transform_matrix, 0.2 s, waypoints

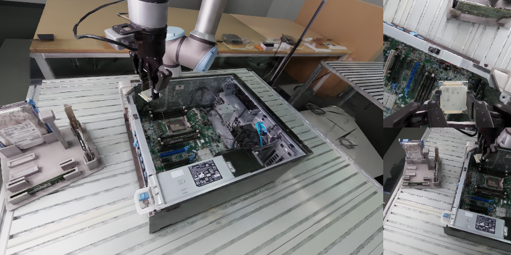R 341 -171 206, 0 1 -100, -91 -41 0, 40. Camera 727 -264 500, -57 38 -73, 39 91 18
matrix: 0.406 -0.914 0.002 0.341 -0.914 -0.406 0.005 -0.171 -0.004 -0.004 -1.000 0.206; gripper: 0.040

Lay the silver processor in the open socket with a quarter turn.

matrix: 0.308 -0.951 0.004 0.339 -0.951 -0.308 0.004 -0.146 -0.002 -0.005 -1.000 0.206; gripper: 0.000
